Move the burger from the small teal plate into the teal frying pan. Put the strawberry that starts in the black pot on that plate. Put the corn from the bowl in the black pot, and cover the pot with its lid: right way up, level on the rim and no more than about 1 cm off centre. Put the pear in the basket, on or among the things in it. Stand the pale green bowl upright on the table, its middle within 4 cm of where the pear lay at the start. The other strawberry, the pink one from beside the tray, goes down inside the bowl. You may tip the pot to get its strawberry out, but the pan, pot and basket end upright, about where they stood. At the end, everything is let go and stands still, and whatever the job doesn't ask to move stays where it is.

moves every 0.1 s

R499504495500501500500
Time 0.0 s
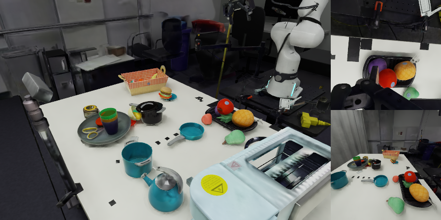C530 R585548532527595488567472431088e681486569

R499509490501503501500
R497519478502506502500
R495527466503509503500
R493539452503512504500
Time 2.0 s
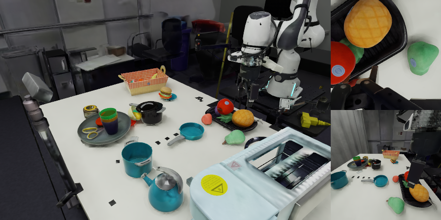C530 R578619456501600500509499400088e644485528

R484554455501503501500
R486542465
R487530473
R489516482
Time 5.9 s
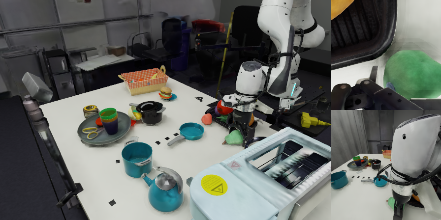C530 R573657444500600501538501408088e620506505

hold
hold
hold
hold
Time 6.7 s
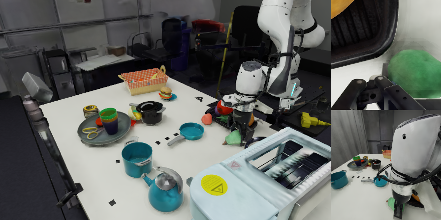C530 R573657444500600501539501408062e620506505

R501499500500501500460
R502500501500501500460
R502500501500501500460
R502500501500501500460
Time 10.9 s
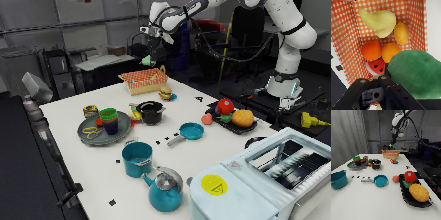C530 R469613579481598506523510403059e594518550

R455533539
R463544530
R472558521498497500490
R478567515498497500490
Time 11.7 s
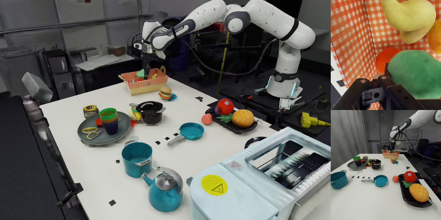C530 R460639589483598507523511403059e583544557

R490529506498498502490
R491527506498498502490
R492520506498498502490
R493514506498498502490
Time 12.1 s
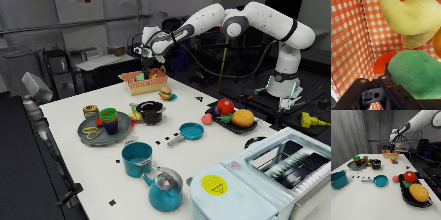C530 R459645589483598507523511403059e582549557

R494510505498498501490
R494507505497498501490
R495507505497498501490
R497507505497498501490
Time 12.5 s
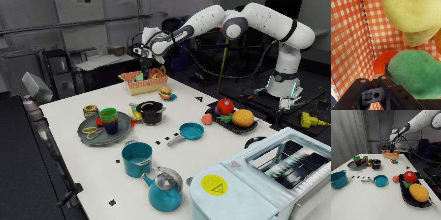C530 R458645589482598506524511403059e582551558

R498507505
R499504503
R499502500
R500500498
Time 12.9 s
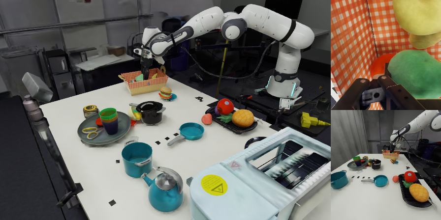C530 R457647591481598504525509404059e582553560

R500499497
R501499497
R501499498
hold
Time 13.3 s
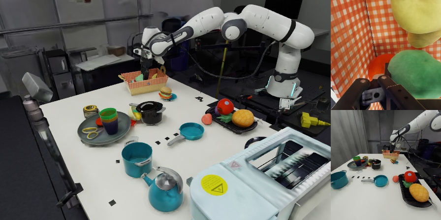C530 R457647590481598504525509404059e582554560

hold
hold
R501499500501501499529
R501499500501501499529
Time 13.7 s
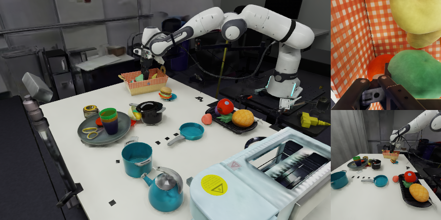C530 R457647590481598504525509404063e582554560

R501492499501501500529
R502486499501501500521
R504470498501501500512
R507454497
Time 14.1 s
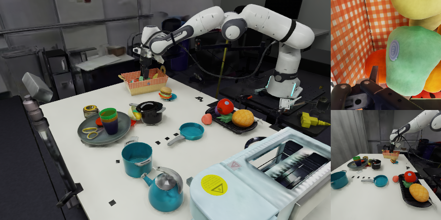C530 R456644589480598504526509404088e582552559

R514438493
R521429490
R532436483500501497500
R540446479499501497500
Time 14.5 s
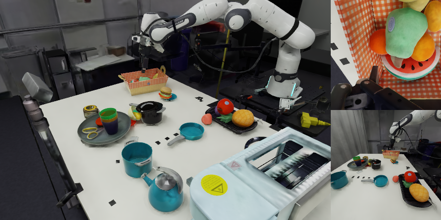C530 R456625586479598504526510404088e585539556

R552466471498497497500
R560480465496493498500
R570496457495490500500
R577506450494488501500
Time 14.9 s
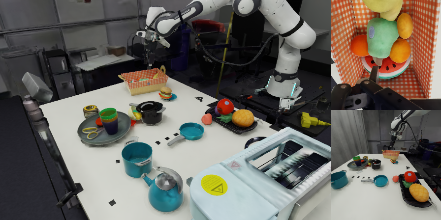C530 R465619578480598500531507405088e591524552

R584512445493486502500
R587514442493485503500
R580516449495489503500
R573517457498493502500
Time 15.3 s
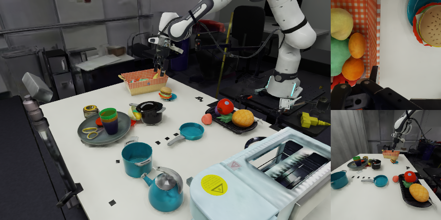C530 R485626560480597489544499410088e601509549

R558514470500497502500
R544511479
R530504488
R520499495
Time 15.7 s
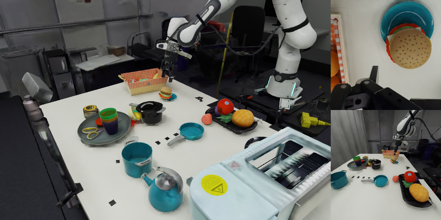C530 R495631554481598489545498411088e605504547

R514495498
R510494499
R509494499
R508494499
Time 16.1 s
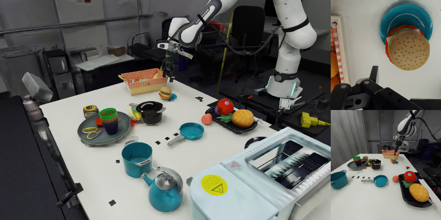C530 R496630554480597489545499411088e606503547

R509495499
R508497499
R506499499
R503501500
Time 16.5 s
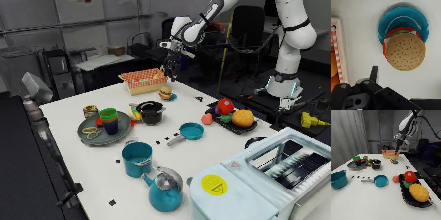C530 R499629553479597489545500411088e608501547

hold
R498502500
R497501500
R497501500
R497501501
R497501501
R497501501
R497501501
R497501501
R497501501
R497502501
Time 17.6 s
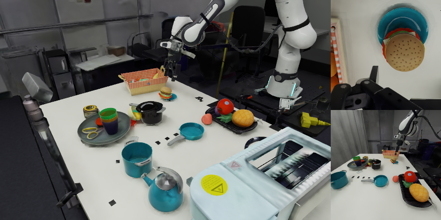C530 R499629553478597489545500411088e608501547

R498502501
R499503500
R499502500
hold
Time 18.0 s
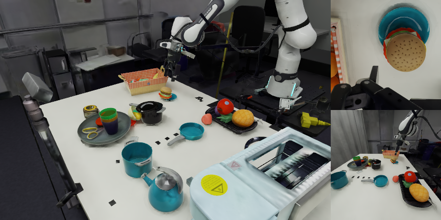C530 R498629554478597489545500411088e608501547

hold
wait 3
R500505499500502500500
R499511498500504500500
R497523497500507500500
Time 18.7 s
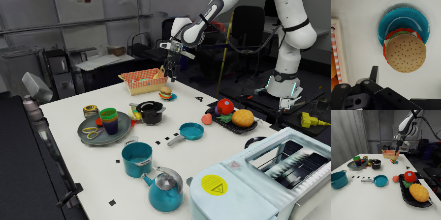C530 R498631553479597489544500410088e607502547

R494534497500510500500
R490540496500508500500
R488542495501506501500
R487537495501504501500
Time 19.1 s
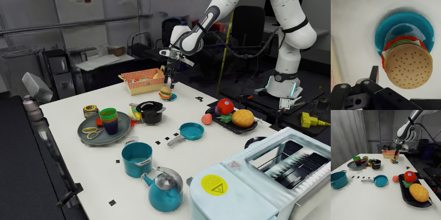C530 R498642553479597490539499408088e602507547

R487531496501503501500
R488524497501503501500
R489519497501502502500
R491512498
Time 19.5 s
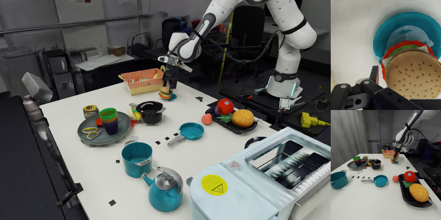C530 R495649552479597490539499408088e597513547

R494506498
R495502499
R496499499
R497499499
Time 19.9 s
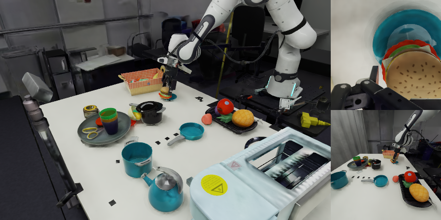C530 R494650552479597490539499408088e596514547

R498499499
hold
hold
hold
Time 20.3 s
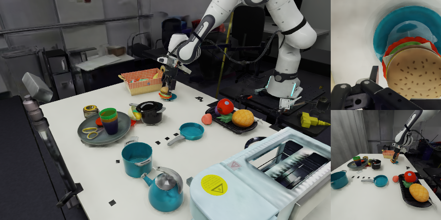C530 R494650551478597490538500407088e596514547

hold
R501501501
R502500502
R502500503
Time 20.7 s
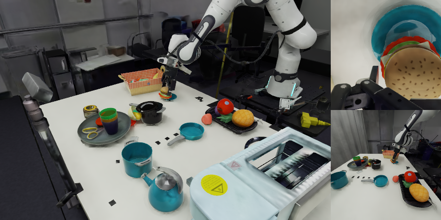C530 R494650551477597491537500407088e596514546

R502500502
hold
hold
hold
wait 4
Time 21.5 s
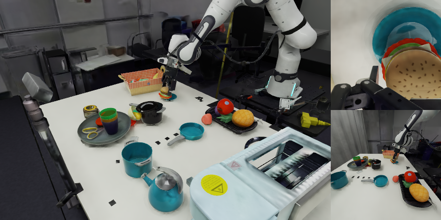C530 R494651551478597491537500407088e596514546

R500499500500500500460
R500499500500500500460
R500499500500500500460
R500499500500500500460
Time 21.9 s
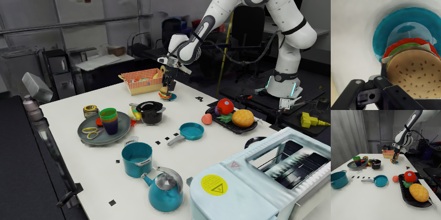C530 R494651552477597491537500407066e596514546

R501499500500500499460
R501500500500500499460
R501500500500500499460
R501500500500500499460
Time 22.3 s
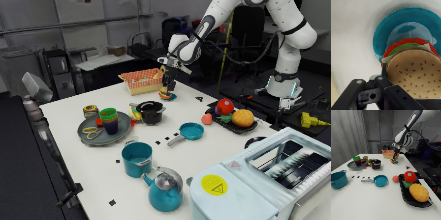C530 R494650552477597491537500407065e596514546

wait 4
R501492499
R501485498
R503471492
R504458487
R509456476
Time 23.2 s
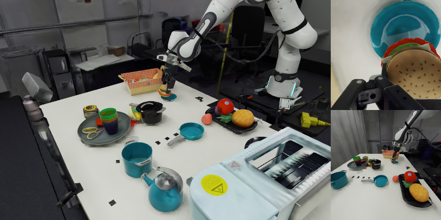C530 R493644549478597491537500407065e598511544

R515459468501499498490
R523472453502499496490
R528484441503499495490
R531492430503499494490
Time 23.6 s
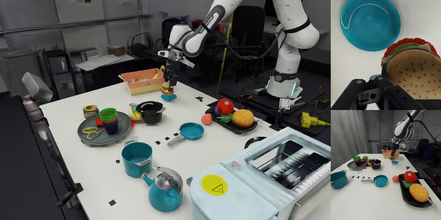C530 R498637535481598492537499407065e604505538

R533496424503499494490
R533496423503499494490
R532496424504499494490
R531495426504499495490
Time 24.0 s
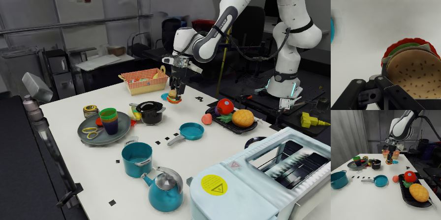C530 R507637509488599494538499408065e608504528

R529495426504499495490
R528495426504499495490
R526494425504500494490
R522494426503500495490
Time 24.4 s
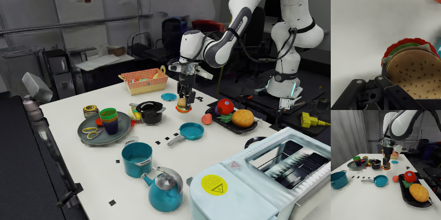C530 R518636484494600497538499408065e612504519

R519496426503499495490
R514500435504499496490
R510504443504499496490
R502516461503499497490
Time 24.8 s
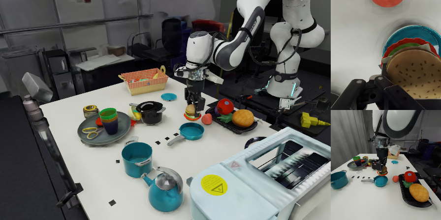C530 R526635465499600499539499408065e615505512

R496526476
R492533490
R490535498
R490532498
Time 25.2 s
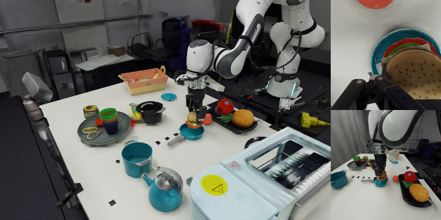C530 R528642462502600502539501408065e613510508

R489528497
R490524496
R490522495498500502490
R491516494498500502490
